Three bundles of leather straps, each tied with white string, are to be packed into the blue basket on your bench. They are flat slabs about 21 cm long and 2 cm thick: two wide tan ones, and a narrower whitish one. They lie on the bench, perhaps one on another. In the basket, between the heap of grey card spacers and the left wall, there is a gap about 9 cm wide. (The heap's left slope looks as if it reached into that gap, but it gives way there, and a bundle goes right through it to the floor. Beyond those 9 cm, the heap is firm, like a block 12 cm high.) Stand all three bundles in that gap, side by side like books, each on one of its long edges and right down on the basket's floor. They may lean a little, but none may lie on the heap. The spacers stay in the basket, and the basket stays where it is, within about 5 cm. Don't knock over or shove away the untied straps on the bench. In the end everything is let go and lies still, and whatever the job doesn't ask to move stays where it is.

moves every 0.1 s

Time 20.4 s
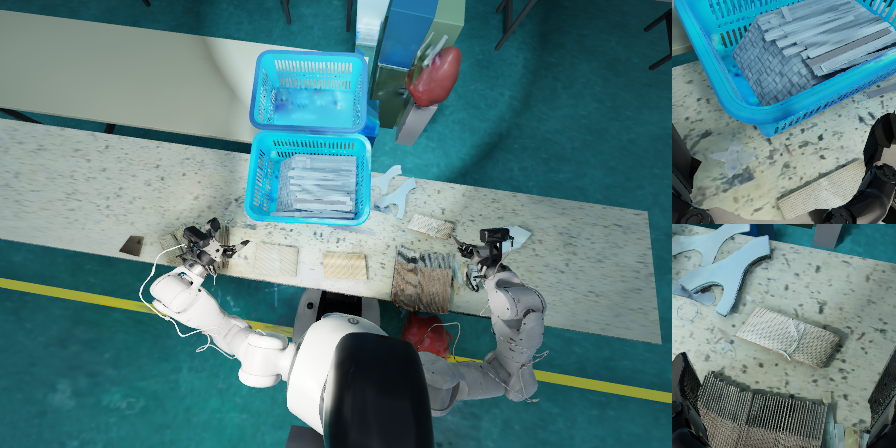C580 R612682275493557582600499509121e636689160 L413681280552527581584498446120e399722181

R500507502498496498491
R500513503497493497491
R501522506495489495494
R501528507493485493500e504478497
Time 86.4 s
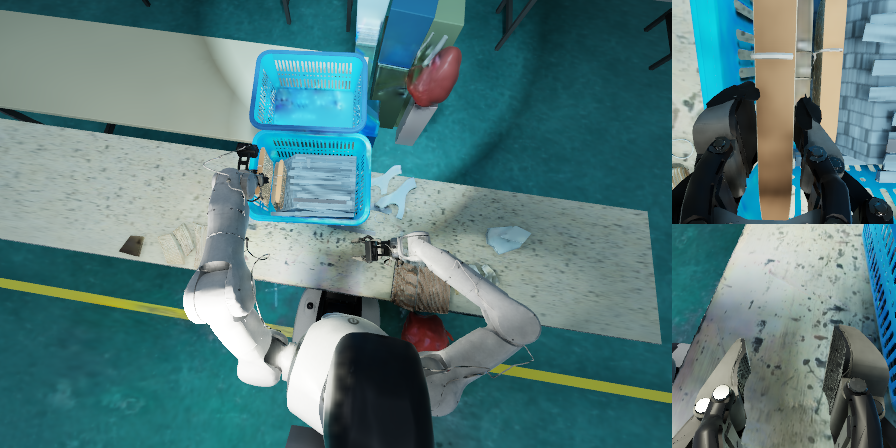C580 R512709261406534497497501600053e620657208 L424705335497588548600506494022e438618233

R505503501500502498500 L501534499
R504503500 L500525498
R505504500 L500519500
R504504500499501498500 L500516501
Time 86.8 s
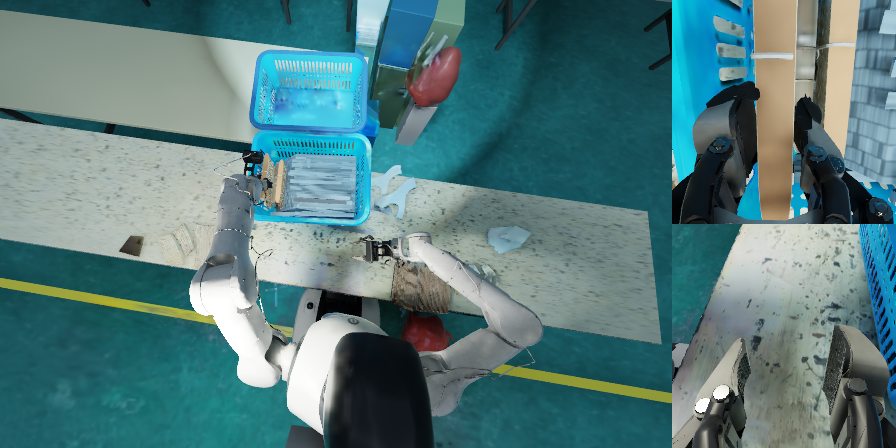C580 R512709261406534499499501600053e621657207 L425715334497588547600506494022e438621237

R504504500 L501516501
R504504500 L501513501e494505503
R504504500 L501510501e493504502
R504504500e499495499 L501507501
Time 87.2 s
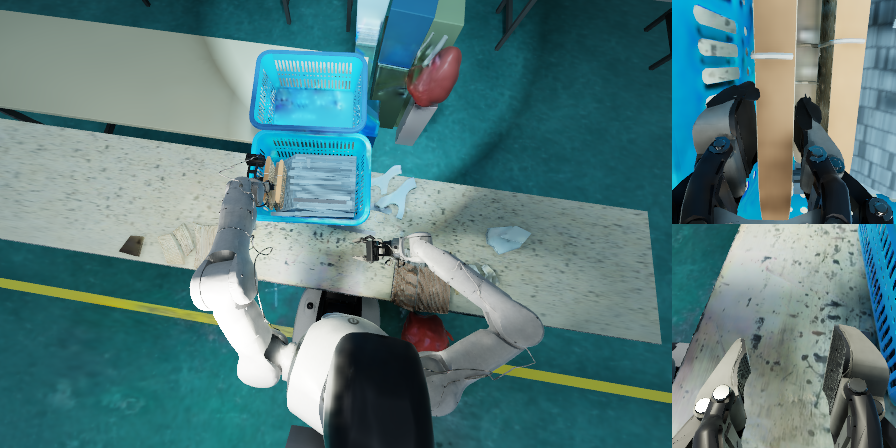C580 R513708261406535499500502600053e621657207 L425720334497588547600507494022e437623238

R503504500e499495500 L501505501
R502504500 L501505501
R502504500 L501505501
R502503500500500498500 L501505501
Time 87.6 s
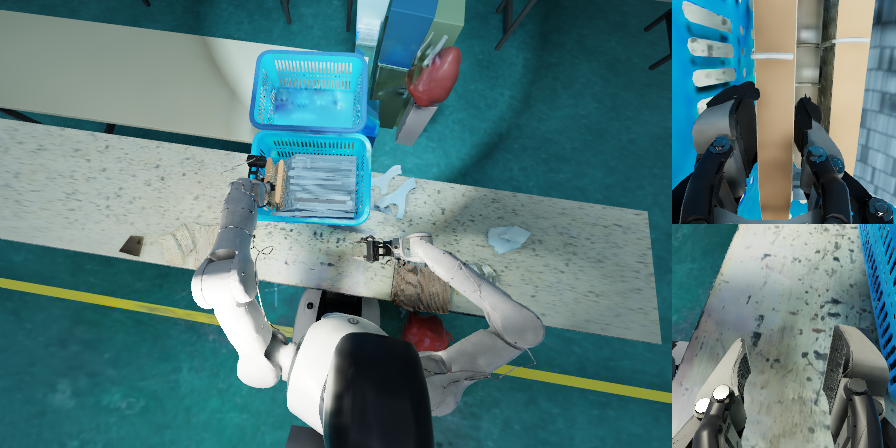C580 R513709261407536499500502600053e621656207 L425723334497588547600507494022e437624239

R502501500 L500505501
L500502501
hold
hold
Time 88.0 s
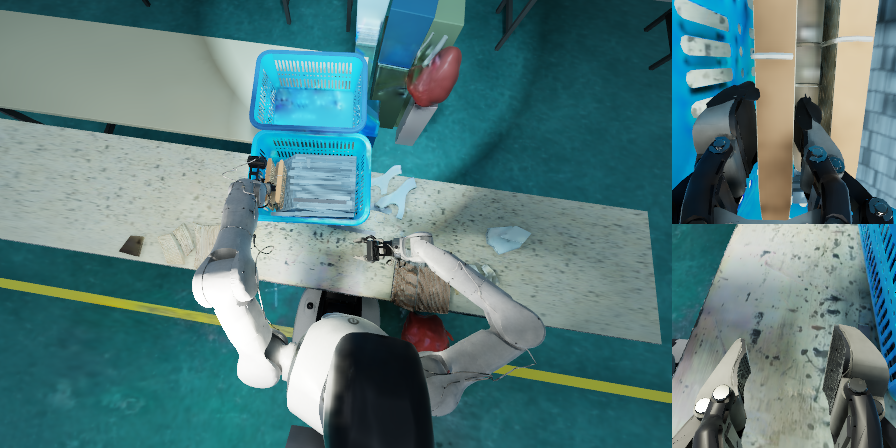C580 R514709262407537499500502600053e621655207 L425724334497588547600507494022e437625239

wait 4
L500499501501500501514
L500499501501500501509
L500500500500500500507
L500502498
